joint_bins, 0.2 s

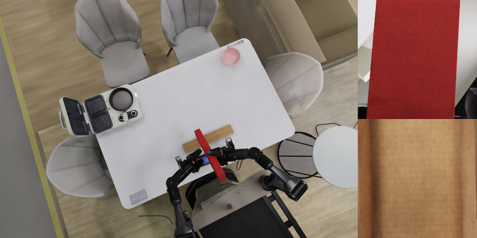R joints 22 80 -63 85 47 24, 305 -4 311, 33 92 -22, -56 0 -83, 78. L joints -9 86 -64 -88 60 -18, 329 50 294, 32 -92 -24, 57 -1 82, 82. Camera 401 135 1497, 13 -5 -99, -42 -91 -1

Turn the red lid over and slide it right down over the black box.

129 128 127 128 128 128 224 126 130 126 127 126 128 255
